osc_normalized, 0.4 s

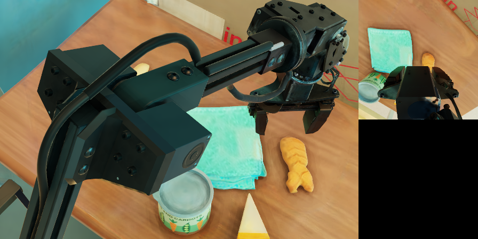R 383 -50 75, -5 3 -100, 66 -75 -5, 51. Camera 23 -163 606, 45 34 -83, 60 -80 0

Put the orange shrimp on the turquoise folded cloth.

[0.003, -0.032, -0.097, 0.004, 0.025, 0.015, -1.00]
